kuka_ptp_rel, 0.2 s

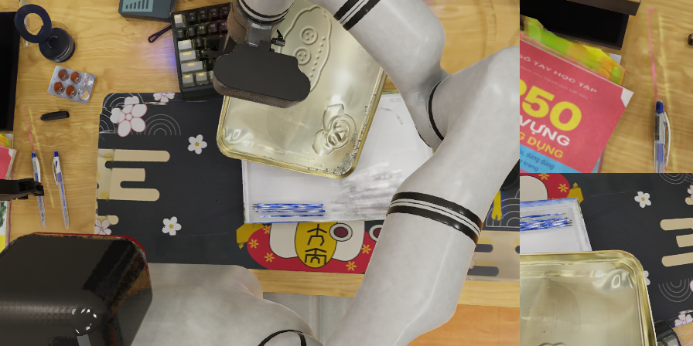R joints 65 86 -109 -71 -92 -94 56, 345 -56 160, -10 36 -93, 17 92 34, 2. L joints -7 -63 116 121 -64 -84 -54, 178 327 35, 0 0 -100, 21 -98 0, 24. Camera 141 -208 854, 8 16 -98, 1 -99 -16

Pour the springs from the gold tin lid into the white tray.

R: PTP_REL {A1 -4.43, A2 -2.45, A3 1.88, A4 -5.64, A5 0.41, A6 1.04, A7 -2.92}
R: GRIP(0.0)
L: GRIP(24.3)
